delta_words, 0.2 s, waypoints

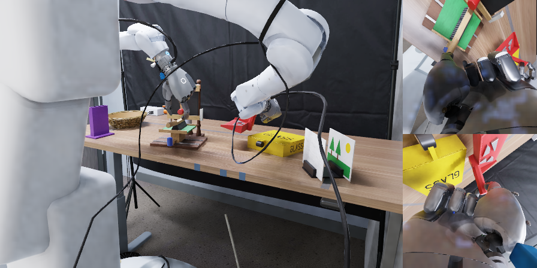R 212 178 1165, -28 46 84, -96 -13 -25, 17, tips -44 -153 233, -41 -177 233, -20 -146 137, 1 -147 132, 19 -153 122. L -87 192 1115, -12 88 45, 92 27 -29, 37, tips -37 147 234, -35 192 234, -8 146 136, 12 148 131, 31 154 121. Camera 336, 0 23 97, 100 -1 0

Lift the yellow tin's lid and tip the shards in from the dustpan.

R right 31 up 16 near 2 cw 3 tipright 1 close 17t500500500i500501500 L right 32 up 8 near 7 cw 4 tipright 3 open 7t500499500i499502500m500500500r500500500
